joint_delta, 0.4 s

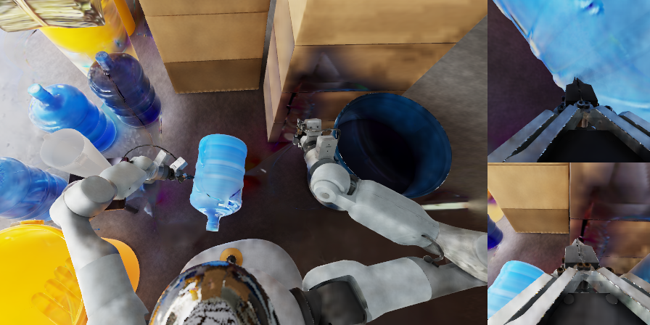R joints -87 0 55 136 108 -13 54, 510 -330 631, 89 -10 -45, -11 -99 0, 0. L joints -27 -70 126 -58 -110 5 38, 521 114 207, 0 -54 -84, -79 -52 33, 0. Camera 141 -37 1352, 33 -9 -94, -22 -98 2

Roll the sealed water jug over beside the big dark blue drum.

R505523508500499472505500 L502504495500503502499500
